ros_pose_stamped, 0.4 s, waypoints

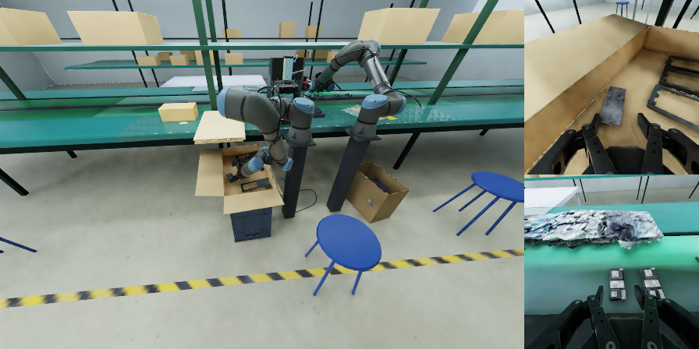R 902 -267 785, 70 -5 -71, -7 -100 0, 62. L 1 638 486, 56 43 -71, 62 -79 1, 74. Camera -926 608 1254, 77 -13 -63, -17 -99 0
right_pose: {position: {x: 0.9021, y: -0.2671, z: 0.7852}, orientation: {x: 0.925, y: -0.029, z: 0.379, w: 0.015}}
right_gripper: {position: 0.0624}
left_pose: {position: {x: 0.0007, y: 0.6383, z: 0.4859}, orientation: {x: -0.873, y: -0.303, z: -0.363, w: 0.121}}
left_gripper: {position: 0.0737}

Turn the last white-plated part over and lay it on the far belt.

right_pose: {position: {x: 0.9021, y: -0.2671, z: 0.7850}, orientation: {x: 0.925, y: -0.030, z: 0.379, w: 0.015}}
left_pose: {position: {x: 0.0004, y: 0.6336, z: 0.4862}, orientation: {x: -0.873, y: -0.303, z: -0.362, w: 0.121}}
left_gripper: {position: 0.0745}
